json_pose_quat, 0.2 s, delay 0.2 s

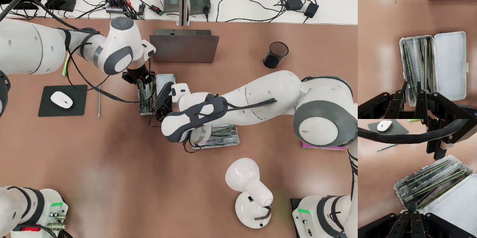R 422 116 36, 30 61 -74, 91 -43 1, 1. L 505 181 97, -1 -4 -100, 2 -100 4, 20. Camera -23 14 965, 39 0 -92, 3 -100 1
{"right": {"position": [0.422, 0.116, 0.036], "rotation": [0.190, -0.785, -0.501, -0.309], "gripper": 0.001}, "left": {"position": [0.505, 0.181, 0.097], "rotation": [0.019, 1.000, 0.011, -0.007], "gripper": 0.020}}

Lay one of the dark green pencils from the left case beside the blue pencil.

{"right": {"position": [0.417, 0.111, 0.032], "rotation": [0.189, -0.788, -0.503, -0.301], "gripper": 0.000}, "left": {"position": [0.521, 0.146, 0.069], "rotation": [-0.003, 1.000, 0.020, -0.004]}}
